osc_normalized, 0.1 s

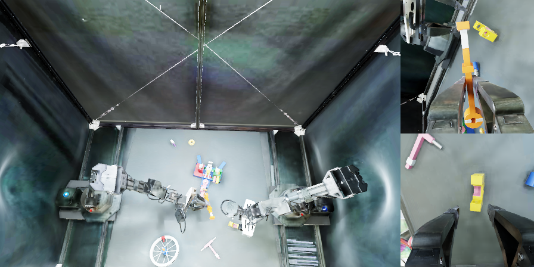R -101 -206 95, -17 29 -94, 95 -21 -24, 35. L -20 -55 100, -21 -94 -25, -44 32 -84, 7. Camera -202 5 1269, 43 -2 -90, 2 -100 3

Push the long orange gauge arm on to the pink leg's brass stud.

[0.028, 0.046, 0.002, 0.107, 0.021, -0.018, 0.21, 0.006, 0.036, 0.011, -0.015, 0.097, -0.002, 1.00]
